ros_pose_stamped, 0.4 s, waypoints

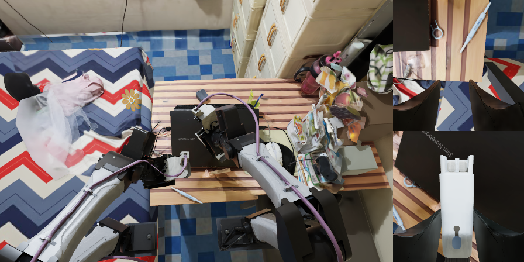R 286 -94 166, 44 38 -81, 62 -78 -3, 38. L 176 70 182, 2 -53 -85, -100 -3 -1, 36. Camera 27 -23 921, 38 -3 -93, -5 -100 0
right_pose: {position: {x: 0.2861, y: -0.0942, z: 0.1657}, orientation: {x: -0.900, y: -0.311, z: -0.283, w: 0.112}}
right_gripper: {position: 0.0384}
left_pose: {position: {x: 0.1755, y: 0.0703, z: 0.1822}, orientation: {x: 0.690, y: -0.670, z: 0.199, w: 0.187}}
left_gripper: {position: 0.0363}

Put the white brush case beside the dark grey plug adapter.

right_pose: {position: {x: 0.4473, y: -0.1416, z: 0.2112}, orientation: {x: -0.943, y: -0.071, z: -0.324, w: 0.025}}
right_gripper: {position: 0.0000}
left_pose: {position: {x: 0.1451, y: 0.0181, z: 0.0977}, orientation: {x: 0.500, y: -0.813, z: 0.153, w: 0.255}}
left_gripper: {position: 0.0357}
